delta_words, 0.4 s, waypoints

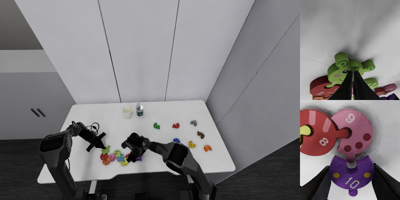R -67 851 305, 4 100 -4, 71 0 71, 49. L -302 854 369, 52 84 -16, 65 -27 71, 0. Camera 880, 1 72 69, 100 -1 0

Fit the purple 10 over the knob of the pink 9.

R down 5 tipaway 0 close 11 L left 1 down 4 near 2 tipleft 1
